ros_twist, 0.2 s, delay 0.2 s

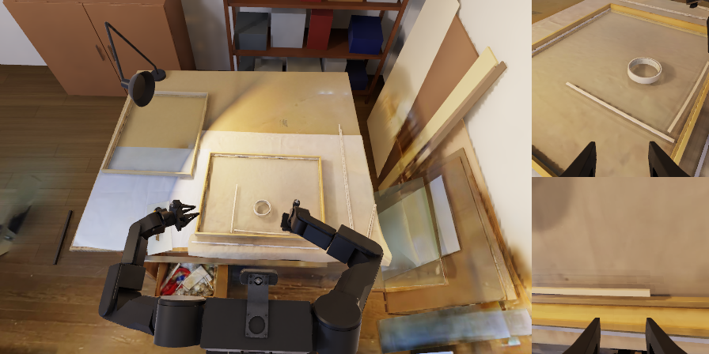R 428 -108 62, 2 22 -97, -15 -96 -22, 29. L 448 282 186, 51 -79 -35, -84 -54 0, 33. Camera -96 -19 1330, 53 1 -85, 3 -100 1

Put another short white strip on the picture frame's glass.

right_twist: {linear: {x: -0.007, y: -0.102, z: -0.006}, angular: {x: -0.09, y: 0.03, z: -0.09}}
right_gripper: {position: 0.030}
left_twist: {linear: {x: 0.000, y: 0.000, z: 0.000}, angular: {x: 0.00, y: 0.00, z: 0.00}}
left_gripper: {position: 0.035}
